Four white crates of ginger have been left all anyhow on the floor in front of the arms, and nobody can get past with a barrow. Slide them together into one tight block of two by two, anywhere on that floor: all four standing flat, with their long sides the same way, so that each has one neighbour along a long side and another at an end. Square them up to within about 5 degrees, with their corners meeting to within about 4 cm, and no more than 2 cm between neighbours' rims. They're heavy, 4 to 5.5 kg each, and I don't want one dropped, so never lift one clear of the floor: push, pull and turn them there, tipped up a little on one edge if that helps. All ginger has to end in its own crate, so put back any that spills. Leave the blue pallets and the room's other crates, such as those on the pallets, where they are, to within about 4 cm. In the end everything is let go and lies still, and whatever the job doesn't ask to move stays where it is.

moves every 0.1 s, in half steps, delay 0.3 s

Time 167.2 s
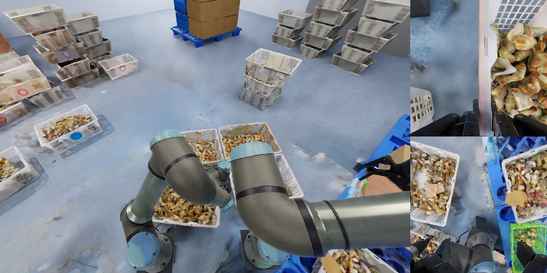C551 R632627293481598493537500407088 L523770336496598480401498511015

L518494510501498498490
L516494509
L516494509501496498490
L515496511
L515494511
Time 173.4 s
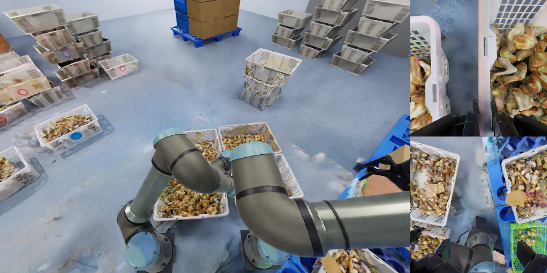C551 R632627293481598493537500407088 L532771354500598479400499496015

L511500512
L511500512
L511500512501498498490
L511500512
L509500511501496498490
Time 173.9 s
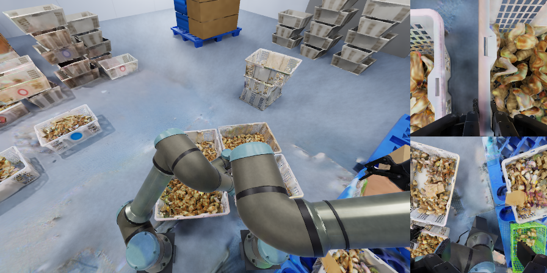C551 R632627293481598493537500407088 L533772356500598479400499494016

L509500511
L509500511
L508498509
L508498509
L508500509501498498490
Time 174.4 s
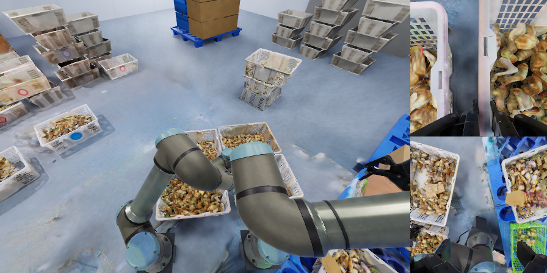C551 R632627293481598493537500407088 L533772358501598479400499492016

L508500509
L506500508
L506500508
L505500510500498500490
L504498508
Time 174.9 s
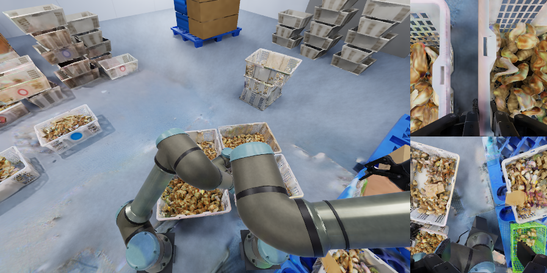C551 R632627293481598493537500407088 L534773359501598479400499491016

L504498508
L502498507
L504500508503498499490
L502498507
L502498507
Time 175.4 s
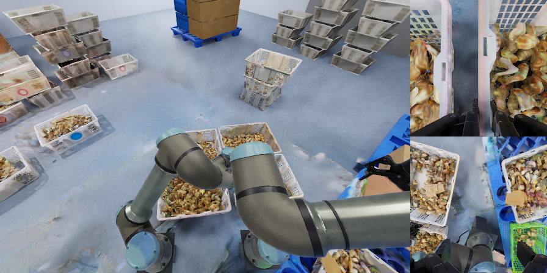C551 R632627293481598493537500407088 L534773360501598479400499490016

L502498507
L501498509
L501498509500498500490
L500498506
L500498506
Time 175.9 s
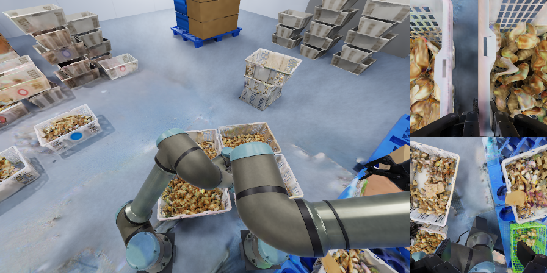C551 R632627293481598493537500407088 L534774361502598480401499489016

L500498506
L500498506
hold
hold
hold
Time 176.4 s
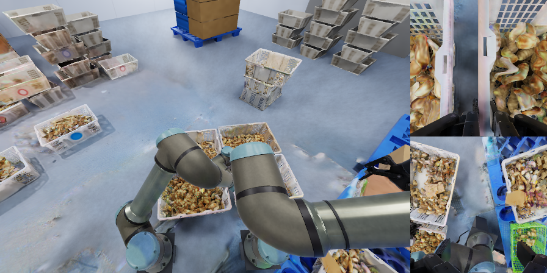C551 R632627293481598493537500407088 L534773363502598479401499488016

L502500501
L500504500
L500506500
L500506500
L498502499500498500518
L498500499500498500518
L498496499500498500518
L496492499500500500510
L497470503
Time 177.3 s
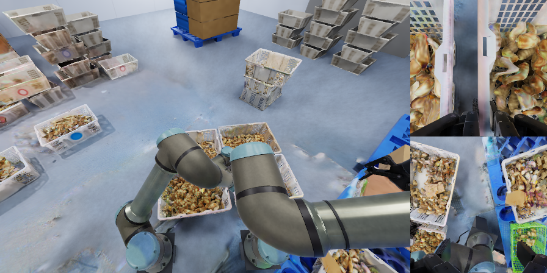C551 R632627293481598493537500407088 L534774363502598480401500488020

L497454509
L497428516
L498416518
L500422513500500500536
L500442506500500500536
